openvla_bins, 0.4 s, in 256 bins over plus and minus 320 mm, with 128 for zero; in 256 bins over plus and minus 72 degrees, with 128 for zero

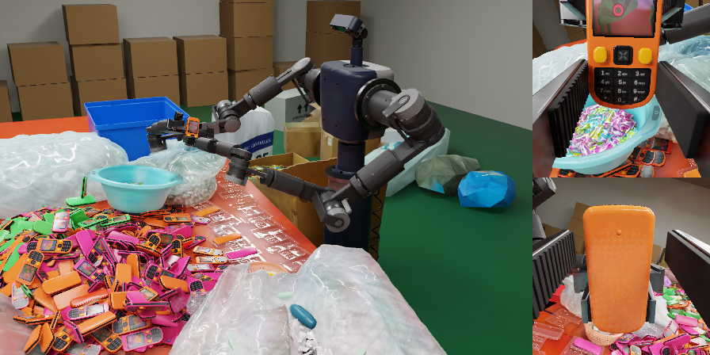R -263 -185 1900, 58 3 -82, -81 -12 -58, 60. L -259 -129 1886, -57 -17 81, 80 11 59, 43. Camera 875, 0 -94 -34

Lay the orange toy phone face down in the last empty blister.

128 128 128 128 129 127 129 128 128 128 128 128 129 110
